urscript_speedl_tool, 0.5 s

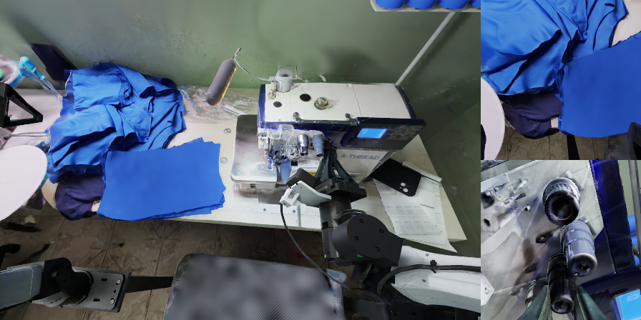R 178 389 216, 9 0 100, 32 -95 -2, 18. L -425 257 250, 2 89 45, 100 2 -7, 98. Camera 575, -3 86 50, 100 3 0

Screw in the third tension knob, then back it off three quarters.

speedl(in_tool([0.000, 0.000, 0.000, 0.00, 0.02, 1.88]), a=5) # right
rq_move(217) # right
speedl(in_tool([0.000, 0.000, 0.000, 0.00, 0.00, 0.00]), a=5) # left
rq_move(0) # left
